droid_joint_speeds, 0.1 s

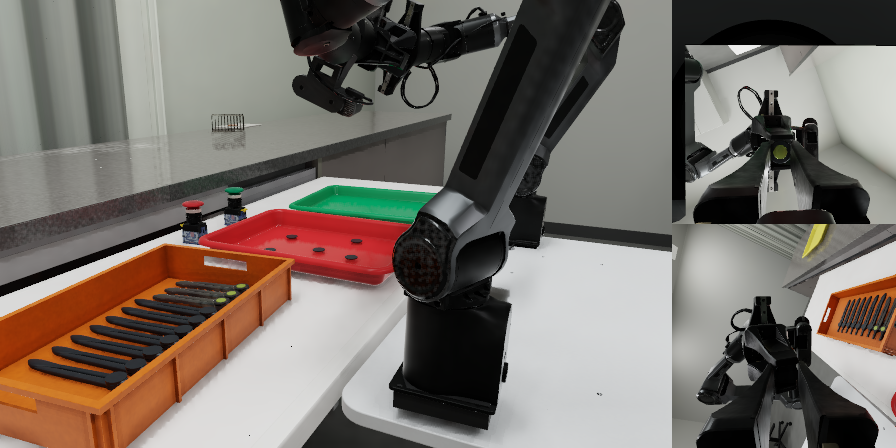R joints 18 64 -44 92 59 -34, 191 -29 327, 21 97 -11, 37 -18 -91, 20. L joints -24 73 -46 -91 59 -53, 191 -7 326, 6 -98 -16, 92 0 38, 20. Camera -89 745 293, 39 -88 -27, -91 -41 0

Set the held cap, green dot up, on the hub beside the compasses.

[0.00, 0.00, 0.00, 0.00, 0.00, 0.00, 0.69, 0.00, 0.00, 0.00, -0.01, -0.01, 0.00, 0.85]
